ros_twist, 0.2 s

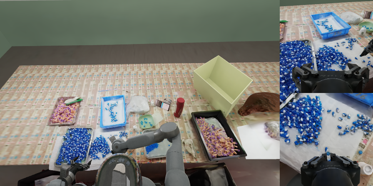R 379 129 44, 25 18 -95, 58 -81 0, 10. L 293 335 158, 77 -23 -59, -27 -96 2, 102. Camera -89 -58 1297, 66 -1 -75, -2 -100 0

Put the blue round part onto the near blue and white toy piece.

right_twist: {linear: {x: 0.010, y: 0.008, z: -0.005}, angular: {x: 0.00, y: 0.00, z: 0.00}}
right_gripper: {position: 0.003}
left_twist: {linear: {x: 0.000, y: 0.000, z: 0.000}, angular: {x: 0.00, y: 0.00, z: 0.00}}
left_gripper: {position: 0.102}
